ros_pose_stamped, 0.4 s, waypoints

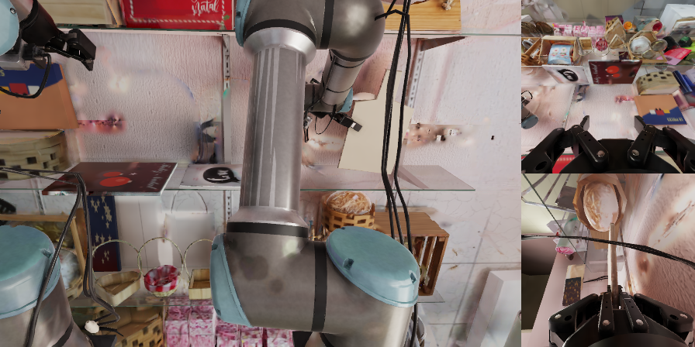R 691 -426 164, -1 -88 -48, 100 -3 4, 14. L 373 291 361, 83 1 -55, 0 100 2, 88. Camera -342 -67 418, 93 -5 -38, -4 -100 2
right_pose: {position: {x: 0.6906, y: -0.4261, z: 0.1639}, orientation: {x: 0.622, y: 0.594, z: -0.354, w: 0.367}}
right_gripper: {position: 0.0143}
left_pose: {position: {x: 0.3727, y: 0.2909, z: 0.3610}, orientation: {x: 0.003, y: 0.881, z: 0.007, w: 0.472}}
left_gripper: {position: 0.0876}

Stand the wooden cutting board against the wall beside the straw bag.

right_pose: {position: {x: 0.6968, y: -0.4264, z: 0.1596}, orientation: {x: 0.621, y: 0.595, z: -0.356, w: 0.366}}
right_gripper: {position: 0.0001}
